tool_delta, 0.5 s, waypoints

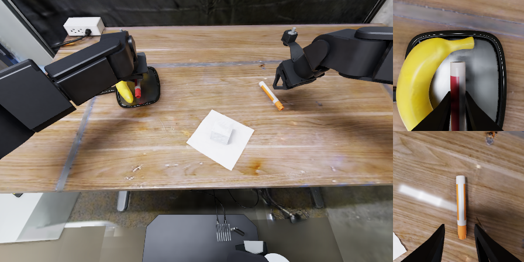R 255 383 382, -14 93 33, 94 1 35, 38. L -204 427 453, -7 94 34, 98 0 20, 17. Base. Camera 463, 0 87 50, 100 0 0

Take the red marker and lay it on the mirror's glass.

R497501507500501500501 L495498514499500499483 B500500500
